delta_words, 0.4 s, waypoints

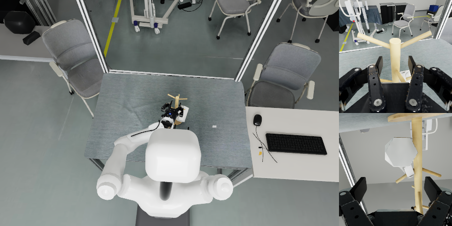R 118 1267 617, 15 -6 99, -98 -13 15, 88. L 70 1117 702, 30 29 91, 95 1 -31, 54. Camera 1362, 2 87 49, 100 -3 0

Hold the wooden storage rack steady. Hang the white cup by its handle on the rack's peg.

R left 5 up 8 near 60 tipaway 0 open 1 L left 20 up 19 near 59 tipaway 0 open 35
